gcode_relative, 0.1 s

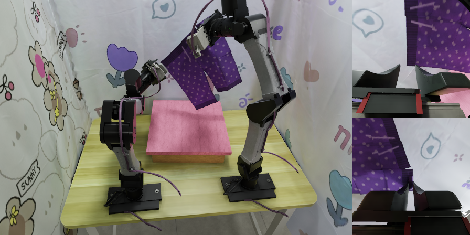R 351 -85 545, 85 42 -32, 7 51 86, 12. L 404 93 355, 64 -69 33, -33 -64 -69, 46. Camera -524 125 841, 76 -8 -65, -11 -99 0

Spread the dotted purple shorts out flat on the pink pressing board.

T1 G91 G1 X0.0 Y0.0 Z0.0 A0.0 B0.0 C0.0 S0.0
T2 G91 G1 X2.8 Y-3.1 Z3.0 A0.0 B0.0 C0.0 S46.1
